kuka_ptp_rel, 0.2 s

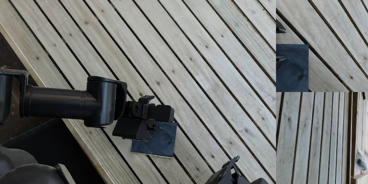R joints 13 -11 6 -97 -10 29 3, 465 -213 128, 80 15 -58, 17 -99 -3, 105. L joints 6 20 -37 -93 6 44 -7, 330 61 18, 40 -37 -84, -68 -74 0, 41. Camera 217 13 1185, 9 14 -99, 83 -56 0

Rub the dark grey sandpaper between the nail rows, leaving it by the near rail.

L: PTP_REL {A1 -0.22, A2 -0.08, A3 -0.18, A4 0.72, A5 0.15, A6 -0.61, A7 0.08}
L: GRIP(39.9)
